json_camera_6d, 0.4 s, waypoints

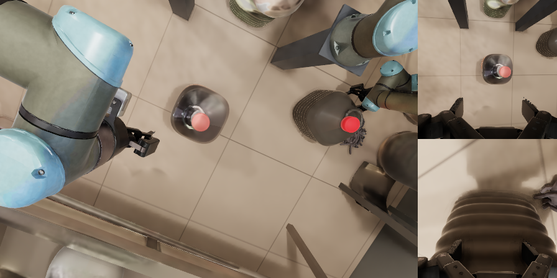R 761 -205 1400, -51 16 84, 59 78 21, 88. L -164 -27 544, 6 -17 98, 90 43 2, 87. Camera 1531, 5 22 -97
{"right": {"position": [0.761, -0.205, 1.400], "rotation": [0.625, -0.606, 0.492, 0.588, 0.780, 0.214], "gripper": 0.088}, "left": {"position": [-0.164, -0.027, 0.544], "rotation": [0.426, -0.886, -0.181, 0.903, 0.430, 0.021], "gripper": 0.087}}

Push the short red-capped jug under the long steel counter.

{"right": {"position": [0.751, -0.193, 1.397], "rotation": [0.621, -0.602, 0.502, 0.586, 0.782, 0.211], "gripper": 0.088}, "left": {"position": [-0.165, -0.027, 0.544], "rotation": [0.426, -0.886, -0.183, 0.903, 0.429, 0.022], "gripper": 0.087}}
